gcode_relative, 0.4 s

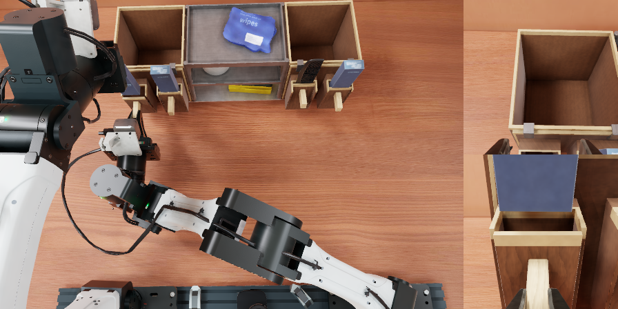R 376 237 118, 100 -1 -4, -1 -100 -1, 11. L 400 235 315, 81 -1 -58, 0 -100 2, 34. Camera 65 27 783, 32 1 -95, -1 -100 -2

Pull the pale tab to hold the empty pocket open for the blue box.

T1 G91 G1 X0.1 Y-0.3 Z0.4 A0.0 B0.0 C0.0 S8.0
T2 G91 G1 X-0.4 Y2.1 Z1.6 A0.1 B-0.2 C0.0 S0.0
